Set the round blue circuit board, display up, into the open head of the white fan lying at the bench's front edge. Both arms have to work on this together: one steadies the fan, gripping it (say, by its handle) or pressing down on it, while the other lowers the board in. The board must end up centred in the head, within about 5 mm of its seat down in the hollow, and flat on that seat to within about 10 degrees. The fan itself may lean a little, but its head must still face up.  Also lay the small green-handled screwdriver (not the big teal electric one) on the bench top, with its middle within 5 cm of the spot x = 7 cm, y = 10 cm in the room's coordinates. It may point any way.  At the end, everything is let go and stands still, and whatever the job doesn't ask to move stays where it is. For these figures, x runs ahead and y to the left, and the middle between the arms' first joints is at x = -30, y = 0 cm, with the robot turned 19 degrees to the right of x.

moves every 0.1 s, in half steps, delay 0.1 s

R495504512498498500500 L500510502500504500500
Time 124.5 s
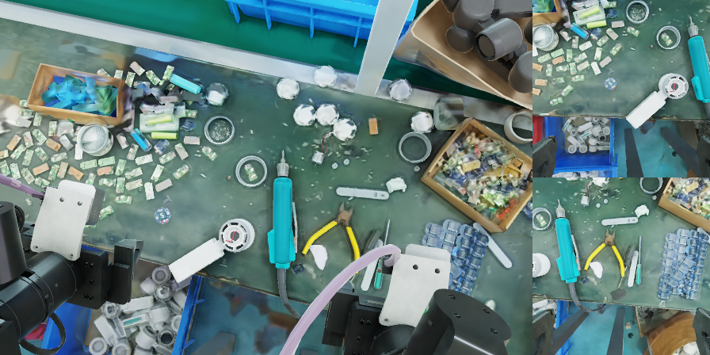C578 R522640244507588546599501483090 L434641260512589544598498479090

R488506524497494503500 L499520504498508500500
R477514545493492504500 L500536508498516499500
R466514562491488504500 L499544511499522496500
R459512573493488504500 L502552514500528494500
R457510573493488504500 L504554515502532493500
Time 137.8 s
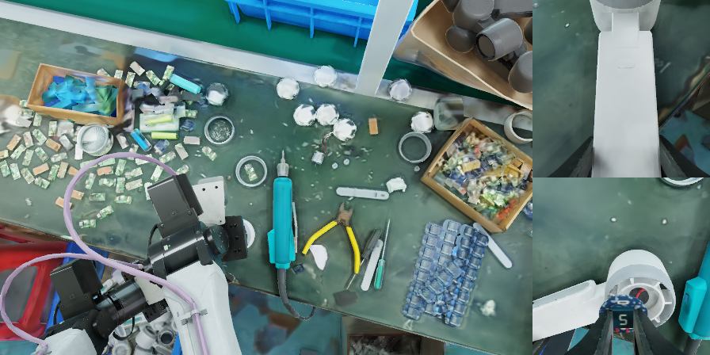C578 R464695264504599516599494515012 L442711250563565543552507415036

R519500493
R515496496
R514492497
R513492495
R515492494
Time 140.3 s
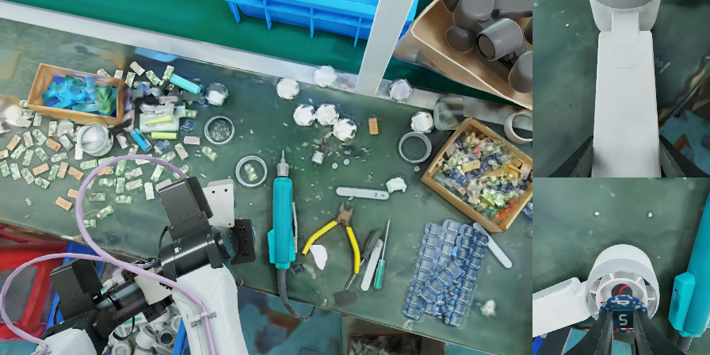C578 R467696263505599516599492513013 L442711250563565543552507415036

R501536504493500498490
R501534504493500498490
R499528504
R497524505
R497520505
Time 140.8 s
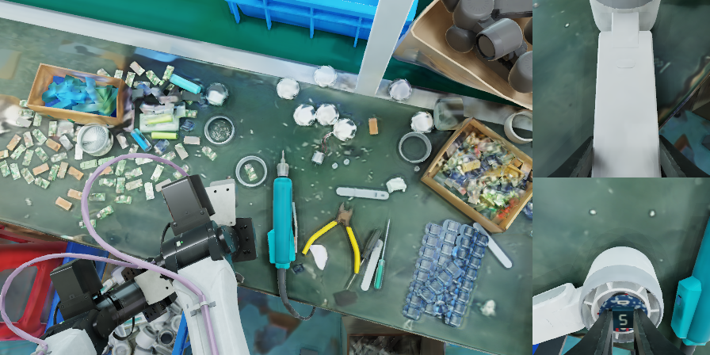C578 R467699263506599514599492514013 L442711250563565543552507415036

R499520504
R499518504
R499518504
R499516502
R499508502
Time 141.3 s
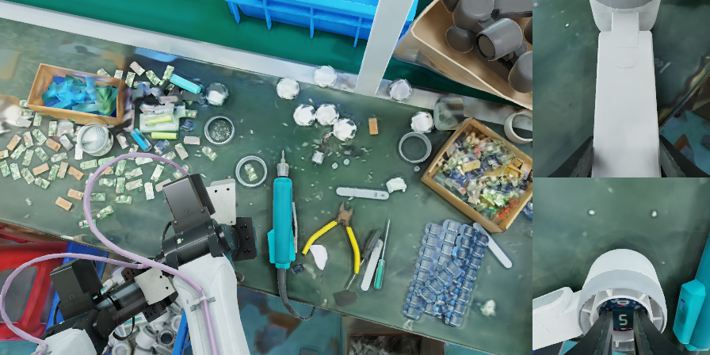C578 R467701263507599513599491514012 L442711250563565543552507415036

hold
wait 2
R499500502500500500514
R499500502500500500506
hold
hold
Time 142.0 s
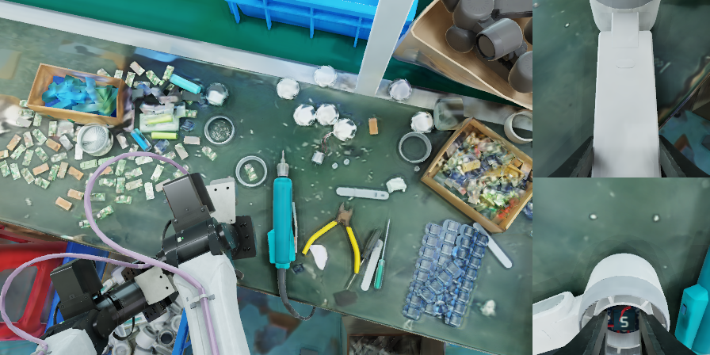C578 R467702264506599513599492514019 L442711250563565543552507415036

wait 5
R496478507505500503500
R490458517510500506500
R489442515509500504500
R490428509507500504500
R504420499505502503500 L500500500500500500521
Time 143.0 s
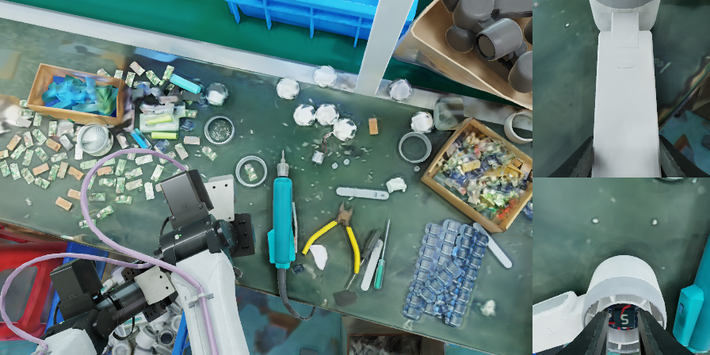C578 R467699265506599514599492514018 L442711250563565543552507415036

R522414488500504502500 L500500500500500500521
R549420483499510502500 L500500500500500500514
R572430484497512503500
R566448485497510503500
R566464483495510503500 L497492503502500501500
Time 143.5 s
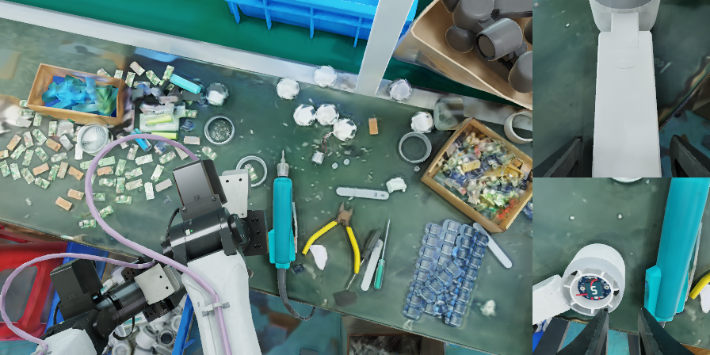C578 R475690265508599511599491507018 L442711250563565544552507415055

R566472483495508505500 L493484506
R548474486500506506500 L494484508
R556476484500506508500 L491476506
R563484480500508508500 L488470503
R546486478500504506500 L488472503
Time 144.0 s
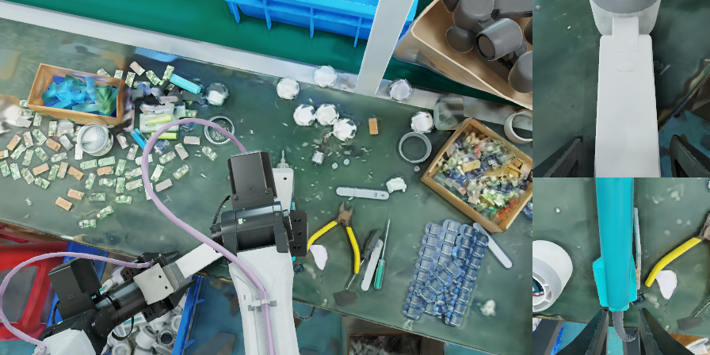C578 R489689264509599506600491499018 L442710250563565543552507415055

R554490476500506506504 L487470499
R556490475500508508500 L488470495500500500500
R542488479502504508500 L489474497
R550490477502508508500 L486470495500498498500
R553492474504508507500 L485468489499496496500
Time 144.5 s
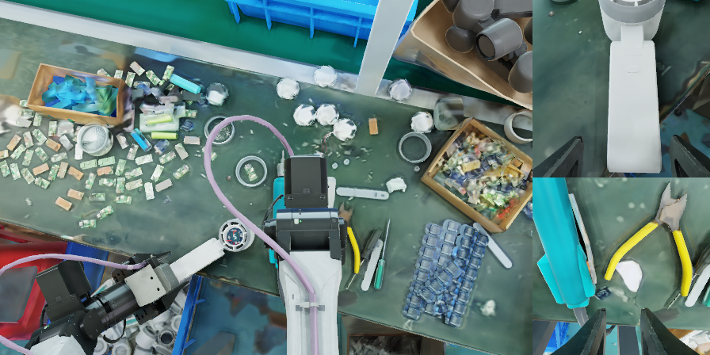C578 R503690260507600501599493490022 L440706249561565544553508415055

R536490478504504507500 L488472493
R544492476506506507500 L485466491499494496500
R550494477506506509500 L485464489499492496500
R560502468506508509500 L476458486499486494500
R564506469506508509500 L473456484499486494500
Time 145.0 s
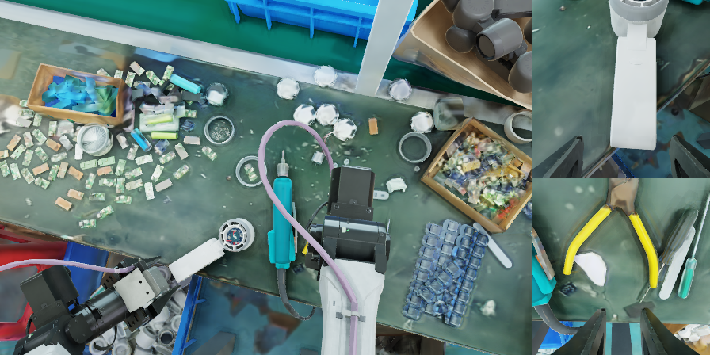C578 R515693255505600497598495483022 L436702247559566546558505419055

R540500479508504506500 L482466488496490493500
R526502489510498506500 L488470486496492493500
R521504493509498504500 L493472487498492492500
R520506491509498504500 L489470488500490494500
R522506490509500504500 L490470492500490494500
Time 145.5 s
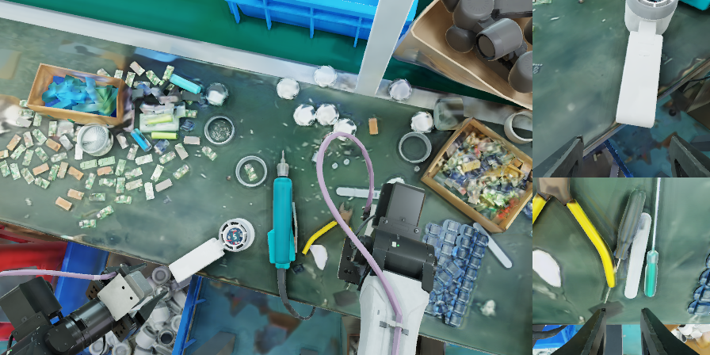C578 R525696250503600496597496478022 L432698244556567549565501424055

R513502495509498504500 L493474496503494495500
R506500499509496504500 L495476497503496495500
R502500501507496504500 L496478499503496495500
R502504500507496504500 L496476501503496497500
R503506497507498504500 L494476501505496497500
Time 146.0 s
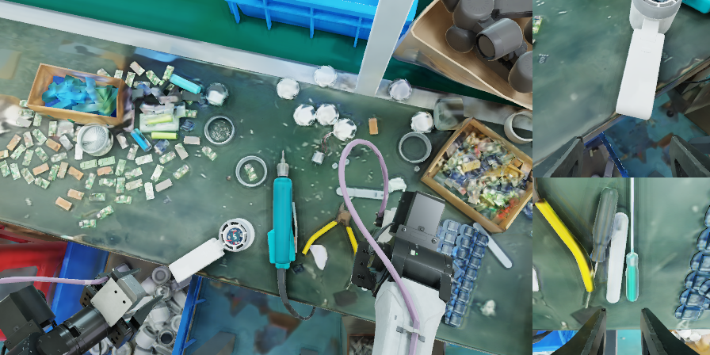C578 R530698249503600498597497477022 L430697243555567551569499427055

R503510495505498505500 L494476501505496497500
R503508495505498503500 L494476501503496495500
R500504498505496503500 L497478503
R494504500503496503500 L497478505
R492502500 L499480504506500499500
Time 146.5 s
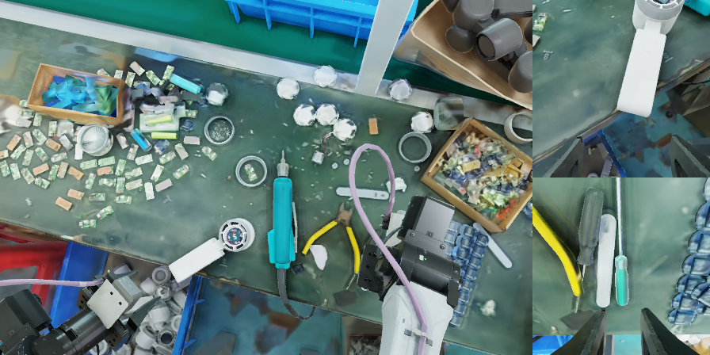C578 R532699248503600499597497477022 L429696242554567552571498429055

R492502500 L499482504506500499500
R492500500 L499482504506500499500
R492500500 L499482504506500499500
R492500500 L499484504
R494498500 L501490504
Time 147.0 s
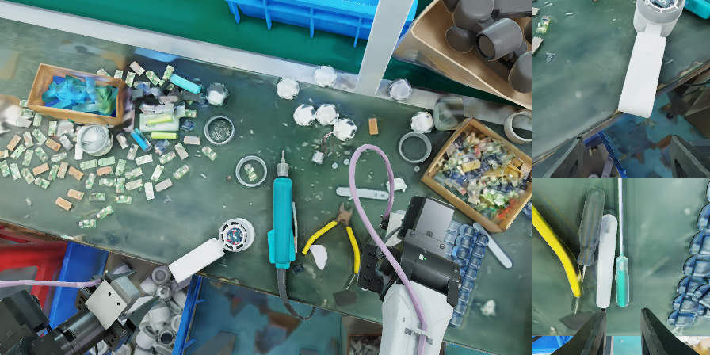C578 R532700248502600499598497478022 L429695242554566553571498430055

R496496501 L502494501
R496496501
R498496500
R500494500
R502492501
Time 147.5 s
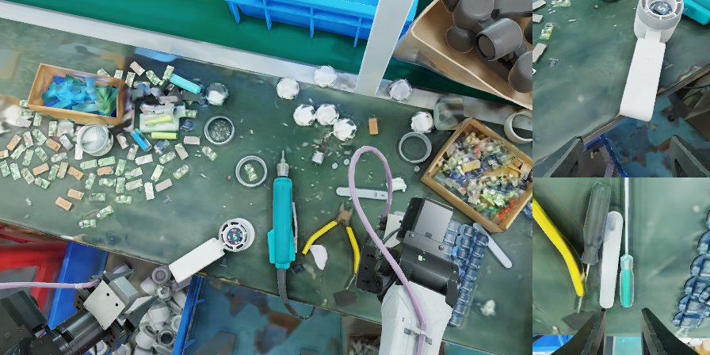C578 R531701248501600499598499479022 L429694243554565553571499429055

R500492502
R500494502
hold
hold
hold
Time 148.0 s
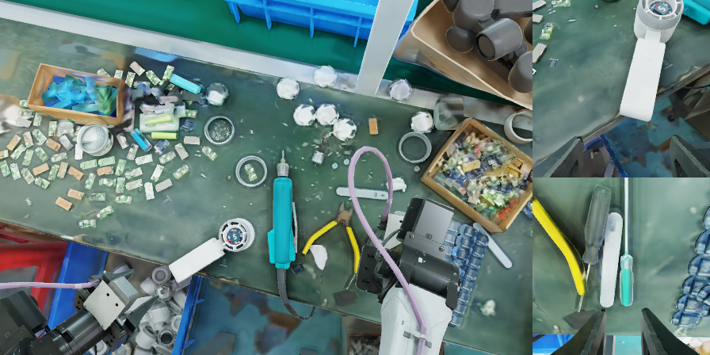C578 R531700248501600500598499479022 L429694243554565553571499429055

R501510498
R503520495
R503534495
R505542495
R507542496
R506542499
R506542499
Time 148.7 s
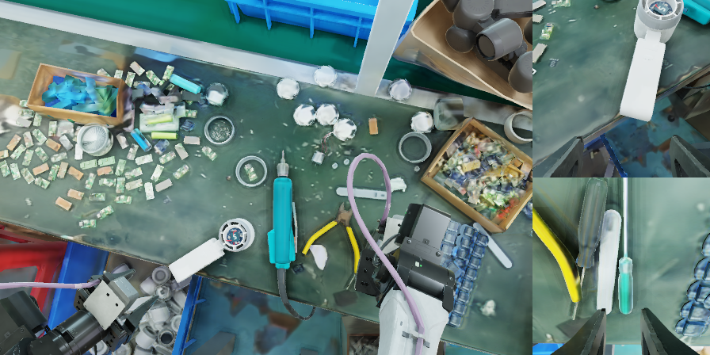C578 R531704247502600501598499478022 L429694243554565553571499429055

R503542497
R503536497
R501534498
R501536498
R500536494
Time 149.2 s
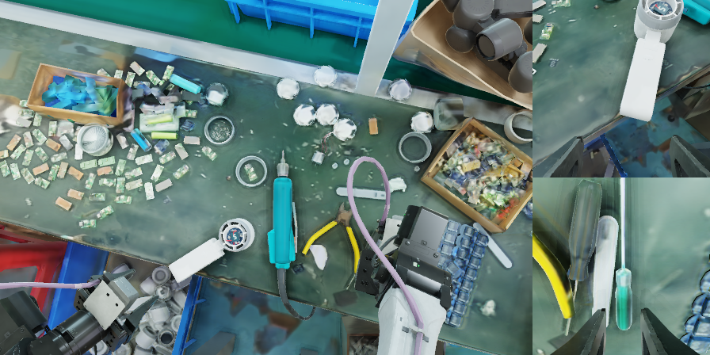C578 R531707248502600502598498479022 L429694243554565553571499429055

R500532494
R500526494
R501522496
R500520494
R500520492
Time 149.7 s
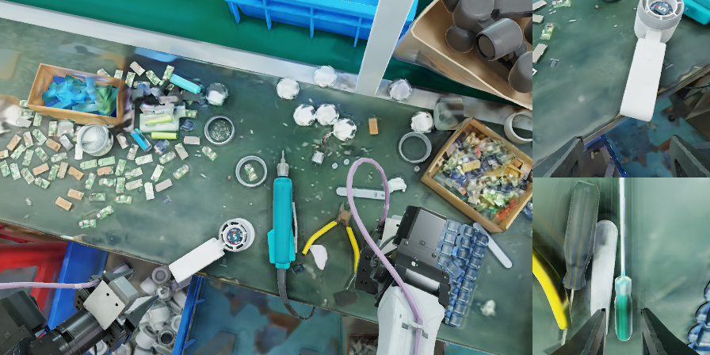C578 R531709248502600502598498479022 L429694243554565554571499429055

R500520492
R500518492
R499510494
hold
hold
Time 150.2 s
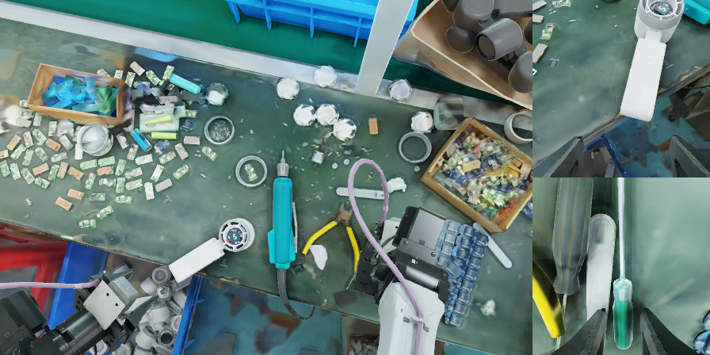C578 R531712247501600500598499479022 L429694243554565554571499429055

hold
R500502500500500500496
R500504500
R500504500500500500486
R500504498500500500488
R500502498500500500495
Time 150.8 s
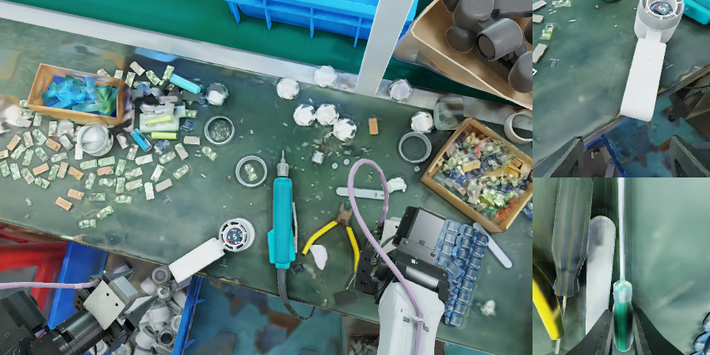C578 R531712247501600500598499479011 L429694243554565554571499429055

hold
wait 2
R506478515508500498490
R510456532513500495490
R508440531513500495490
R504422530511500495490
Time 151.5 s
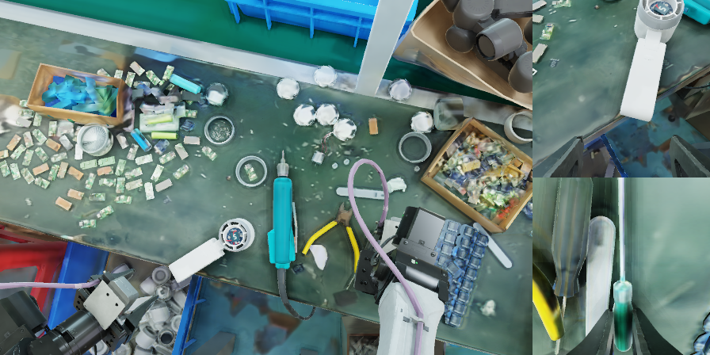C578 R532711247501600500598499479011 L429694243554565554571499429055

R493410522508498498490
R485408512502498500490
R468410510496490501490
R455412511495482503490
R441418521494472501490
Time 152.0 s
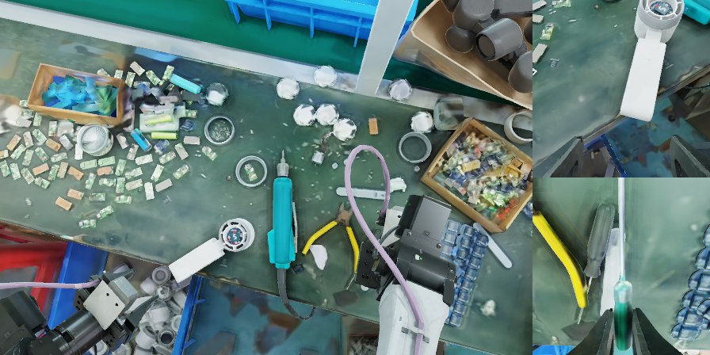C578 R530700251502600502598498482011 L429694243554565554571499429055

R433424528496462501490
R445442520498470500490
R446454524498466500490
R442462529498462500490
R430466543498454500490
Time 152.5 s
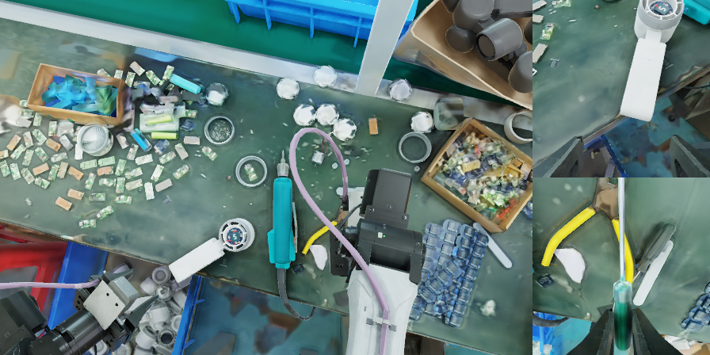C578 R519691257501600501600499503011 L429694243554565554571499429055

R420474550500448500490
R418482542498448500490
R419484537498448500490
R446484524498464500490
R444482525500464500490
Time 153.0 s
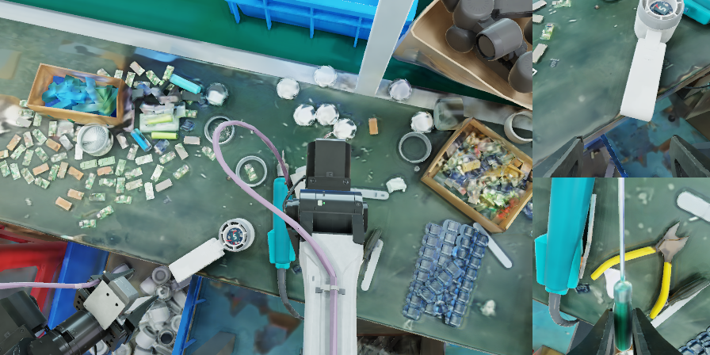C578 R503689266501600501594499535011 L429694243554565554571499429055

R436482523500460500490
R445484520500468500490
R433486519500462500490
R430486518500460500490
R444486516500468500490
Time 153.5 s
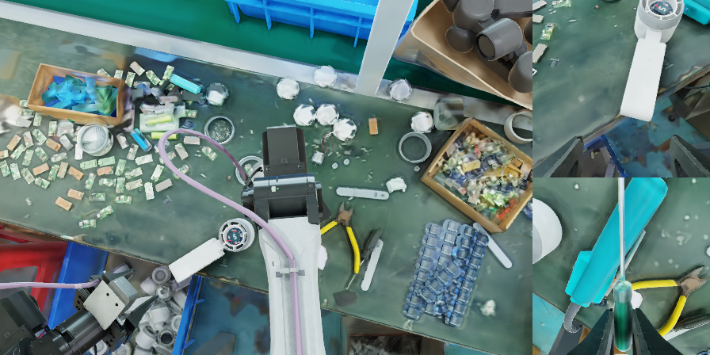C578 R492688270501600501584499555011 L429694243554565554571499429055

R434486515500464500490
R426486511500462500490
R438486510500468500490
R430488508500464500490
R427488504500462500490
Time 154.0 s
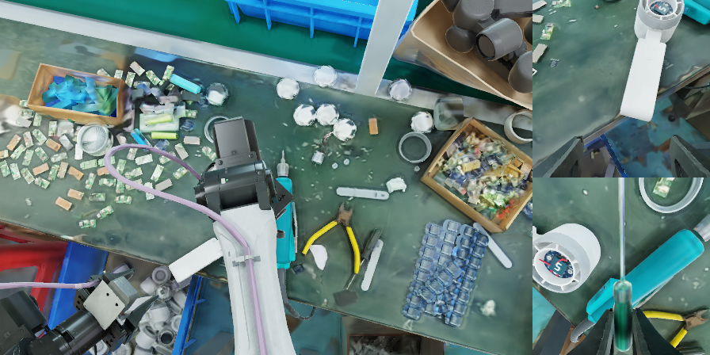C578 R478688273501600501569499573011 L429694243554565554571499429055

R439488505500468500490
R430490499500464500490
R425490497498462500490
R434490498498468500490
R426498494500464500490
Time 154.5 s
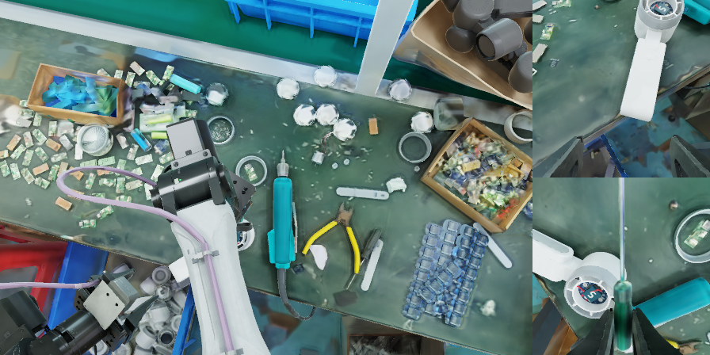C578 R465689273500600501551499586011 L429694243554565554571499429055

R425504488498464500490
R432504491500466500490
R426512494500466500490
R426522492500468500490
R422530495502468501490
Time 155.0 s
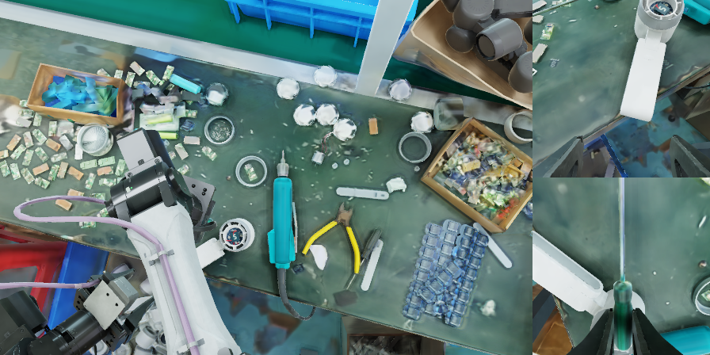C578 R451693271501600500530500595011 L429694243554565554571499429055

R431544497502472501490
R443548502505478503490
R454548506505484503490
R470534506503490503490
R478534504502494501490
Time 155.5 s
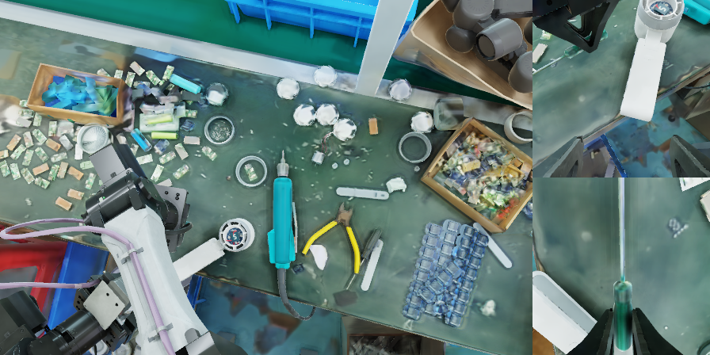C578 R440702270500600500516500599011 L429694243554565554571499429055

R484532500
R487532499
R487530497
R487526499
R489522499
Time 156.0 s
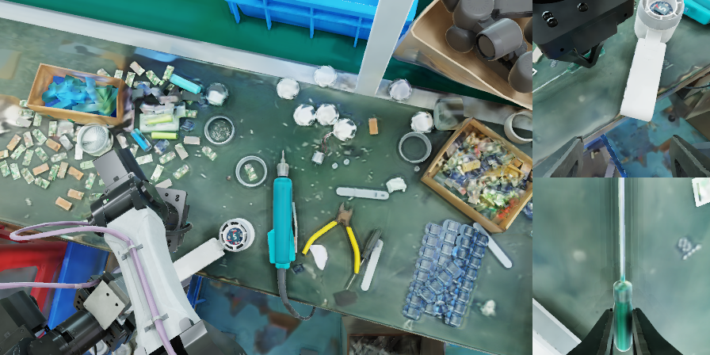C578 R439708270500600501514499599011 L429694243554565554571499429055

R489520497
R491520496
R490520494
R491516496
R493510496
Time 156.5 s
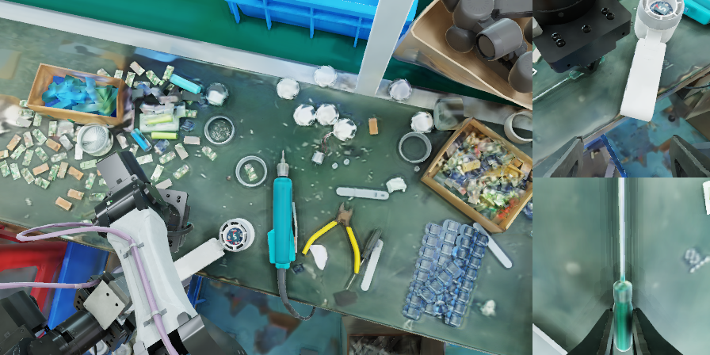C578 R438712270500600501514499599011 L429694243554565554571499429055

R491504496
R493502496
R493502496
R495502495
R495502495
R495502497
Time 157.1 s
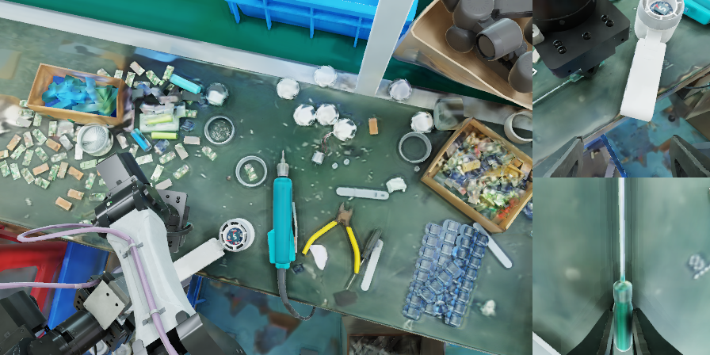C578 R438712270500600502513498599011 L429694243554565554571499429055

R495500497
R495500497
R495500497
R497500497
R497500497
R497500497
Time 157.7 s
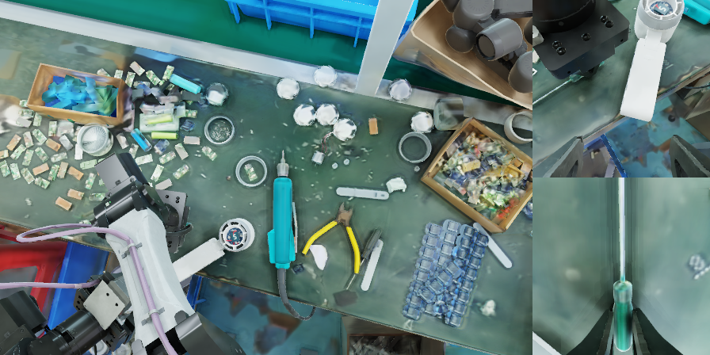C578 R437712270500600502513498599011 L429694243554565554571499429055

R497500497
R497500497
R497500497
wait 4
R500500500498500500520
R500500500498500500520
R500500500498500500516
R506496507
R506496509
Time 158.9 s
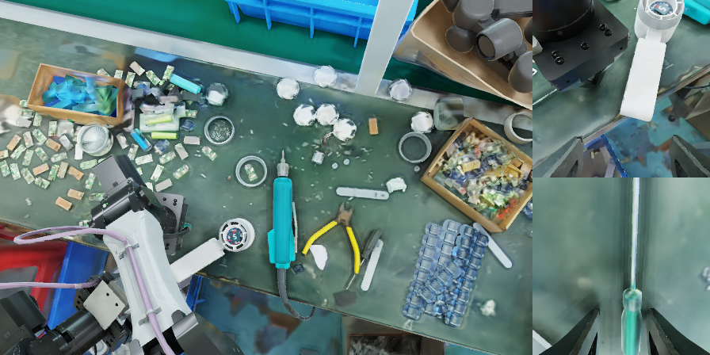C578 R436713269500600500513500599029 L429694243554565554571499429055

R506496509
R499472519507502502500
R491450529512502507500
R490438525512500505500
R496434516509500502500
R507422502504500499500
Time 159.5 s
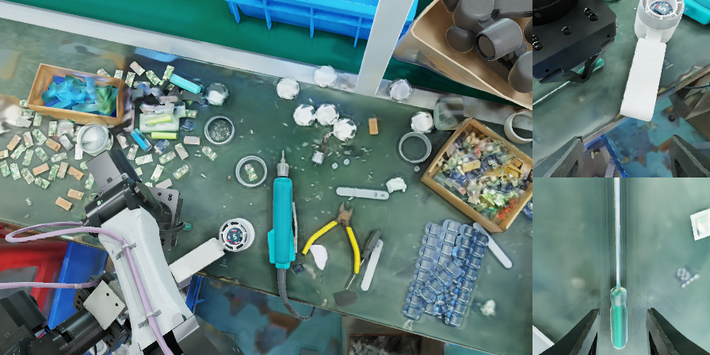C578 R434709271498600502513498599029 L429694243554565554571499429055

R514412497501502498500
R535396491500504500500
R550380487500508502500
R570382482501512504500
R578390482504514507500
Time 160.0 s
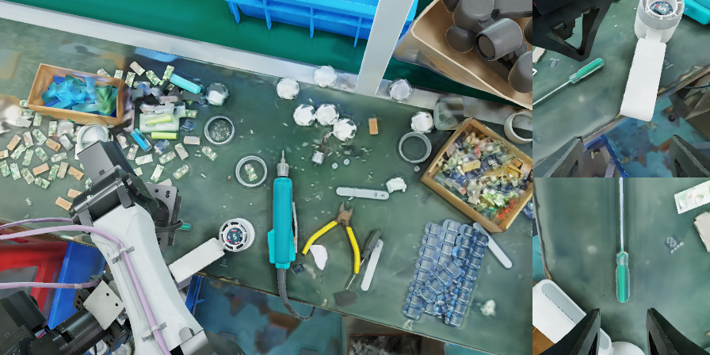C578 R438697270499600499515501599029 L429694243554565554571499429055

R569418480504512507500
R558448475501508506500
R540468477501504504500
R530478482503502503500
R524474488505502505500
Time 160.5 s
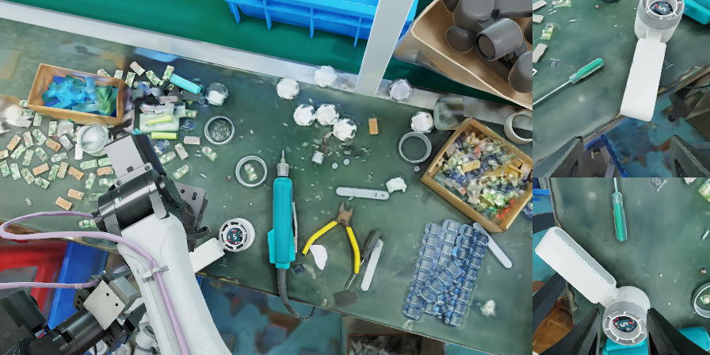C578 R450686268496600500524501597029 L429694243554565554571499429055

R521470493508502506500
R520468497508502506500
R520472497508502506500
R519474495508502506500
R515476496507500504500
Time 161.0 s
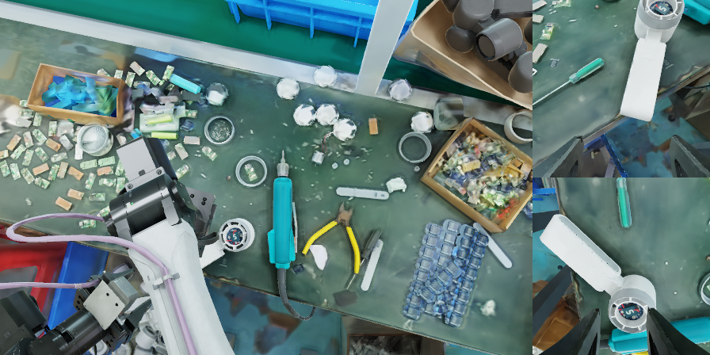C578 R453685266495600499526502597029 L429694243554565554571499429055

R510476499510500506500
R504478501509498504500
R504480501509498504500
R505478503509498504500
R505480503509498504500
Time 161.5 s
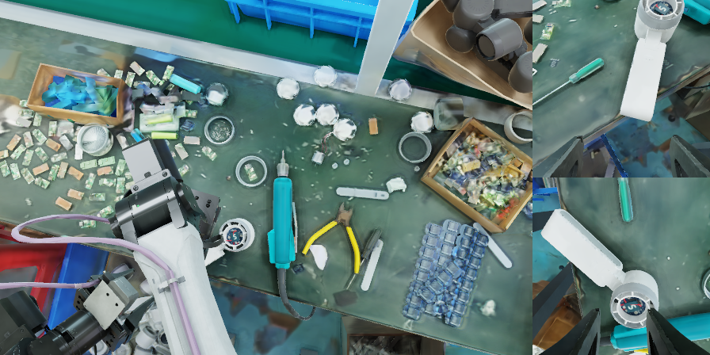C578 R454685265495600499527502596029 L429694243554565554571499429055

R503480503507498504500
R503488503505500503500
hold
R500504500
R500504498
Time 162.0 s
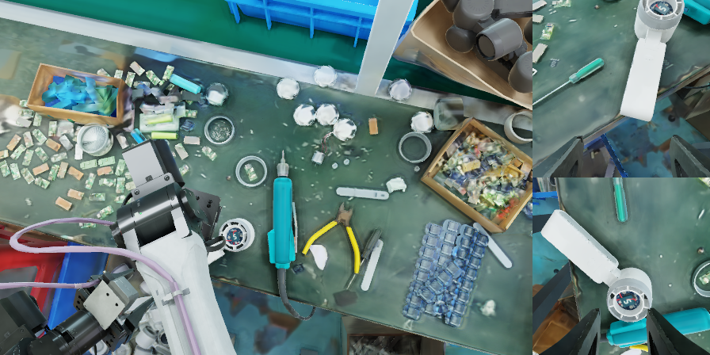C578 R455682266493600503526499597029 L429694243554565554571499429055

hold
hold
hold
hold
hold
